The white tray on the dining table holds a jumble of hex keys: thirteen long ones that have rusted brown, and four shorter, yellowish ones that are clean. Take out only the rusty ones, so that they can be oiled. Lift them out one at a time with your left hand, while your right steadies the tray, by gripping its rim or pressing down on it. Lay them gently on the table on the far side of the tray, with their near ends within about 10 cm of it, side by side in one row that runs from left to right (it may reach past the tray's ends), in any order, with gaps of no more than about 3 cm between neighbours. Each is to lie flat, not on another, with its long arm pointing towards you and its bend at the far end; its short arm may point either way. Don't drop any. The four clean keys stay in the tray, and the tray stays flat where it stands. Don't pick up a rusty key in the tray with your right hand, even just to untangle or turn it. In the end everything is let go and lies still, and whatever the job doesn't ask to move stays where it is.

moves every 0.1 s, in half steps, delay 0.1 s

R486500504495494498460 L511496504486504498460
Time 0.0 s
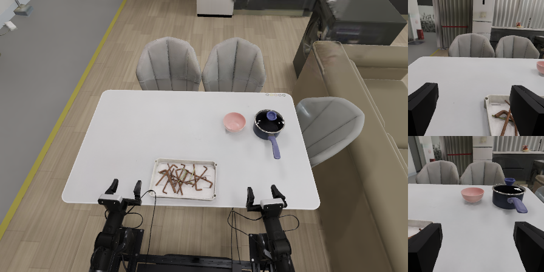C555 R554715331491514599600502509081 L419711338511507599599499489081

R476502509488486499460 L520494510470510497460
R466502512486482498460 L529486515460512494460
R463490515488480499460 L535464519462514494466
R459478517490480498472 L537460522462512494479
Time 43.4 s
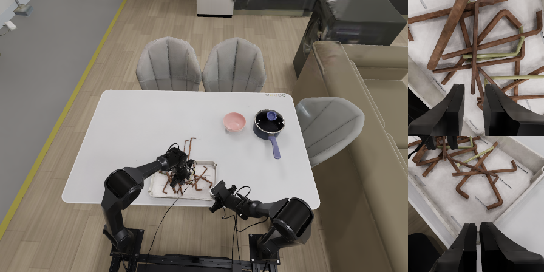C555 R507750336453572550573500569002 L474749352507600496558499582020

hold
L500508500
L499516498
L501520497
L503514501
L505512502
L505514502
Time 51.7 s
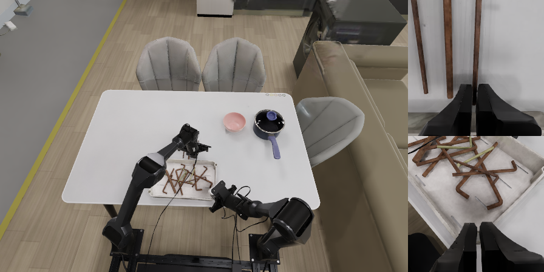C555 R507750336453572550573500569002 L484758391506600503600494493004

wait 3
L500508500
L499514503502500499497
L500518504
L499522503
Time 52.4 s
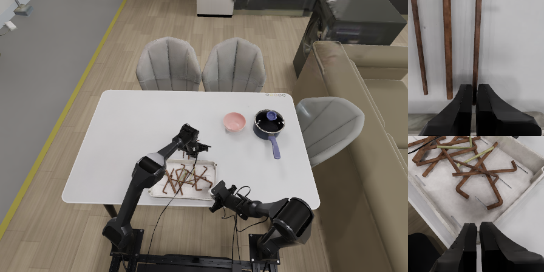C555 R507750336453572550573500569002 L484758392507600504600494493004

L498518501
L497520499
L496520497
L496518495
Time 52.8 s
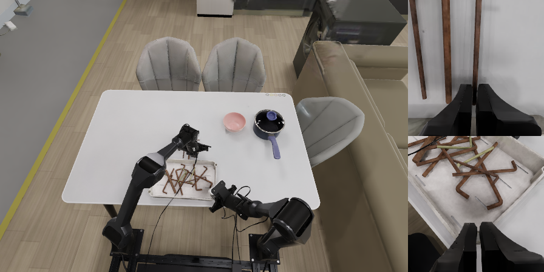C555 R507750336453572550573500569002 L485759393507600506599493493004

L497518495498500501514
L497518495498500501510
L498516496498500501507
L498510496
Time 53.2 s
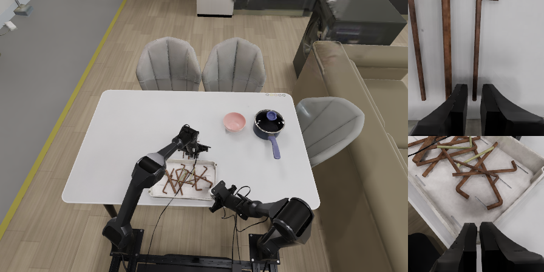C555 R507750336453572550573500569002 L484760393507600506599493493014

L498508496
L499508498
L499506498
hold
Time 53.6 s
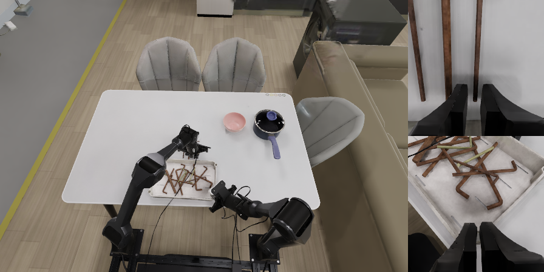C555 R507750336453572550573500569002 L484761392507600505600493493014

L499466498502498499512
L499430498504498498512
L474412472504488505507
L454400449506476508500
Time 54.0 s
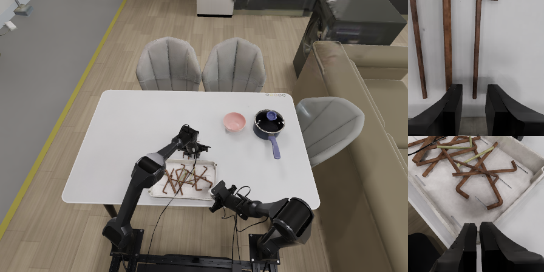C555 R507750336453572550573500569002 L484757392507600506600493493025

L441426435511468508500
L437456432513466509500
L447480443513470509500
L449490447515470508500
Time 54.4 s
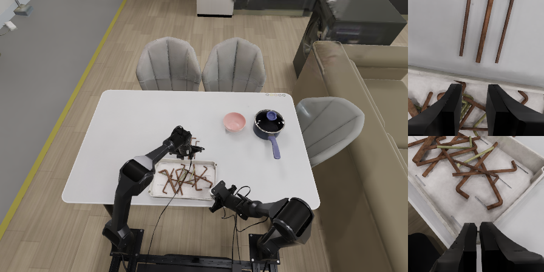C555 R507750336453572550573500569002 L474746381502599510600498510026

L448494445517470508500
L449496447517472508500
L449500447517472508500
L446502446517472508500
